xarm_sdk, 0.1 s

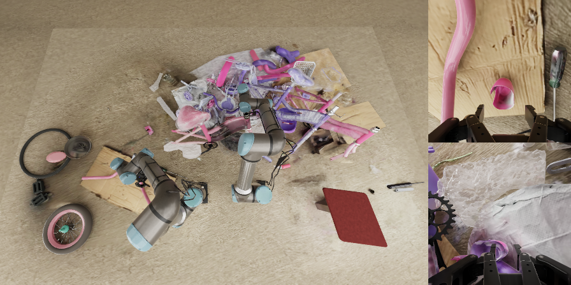R 666 -253 58, -16 -42 -89, -4 91 -42, 32. L 103 546 84, -36 -41 -84, 76 -66 -1, 69. Camera 94 113 1248, 25 -3 -97, -3 -100 2
right.set_servo_cartesian([665.7, -252.6, 58.3, -154.7, -9.1, 178.1])
right.set_gripper_position(307)
left.set_servo_cartesian([103.5, 545.5, 83.5, -179.5, 32.9, 49.3])
left.set_gripper_position(668)

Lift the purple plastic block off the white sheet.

right.set_servo_cartesian([664.7, -254.6, 53.1, -154.7, -9.3, 178.2])
right.set_gripper_position(315)
left.set_servo_cartesian([103.5, 545.6, 83.5, -179.5, 32.9, 49.3])
left.set_gripper_position(674)
